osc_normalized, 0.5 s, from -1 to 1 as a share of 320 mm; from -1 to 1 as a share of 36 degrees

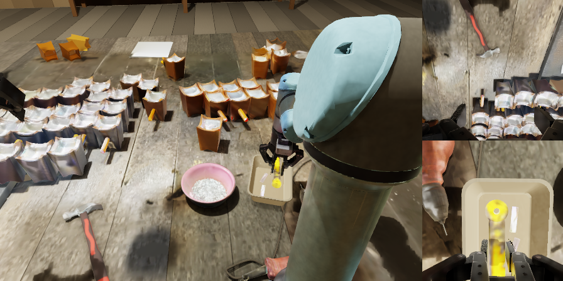R 489 -293 83, 0 0 -100, 35 94 0, 26. L 375 357 415, 45 -1 -89, 1 100 0, 87. Camera -122 3 713, 78 -10 -62, -13 -99 0

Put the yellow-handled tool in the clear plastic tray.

[0.002, 0.002, -0.064, 0.000, 0.000, 0.000, 1.00, 0.000, 0.000, 0.000, 0.000, 0.000, 0.000, -0.99]
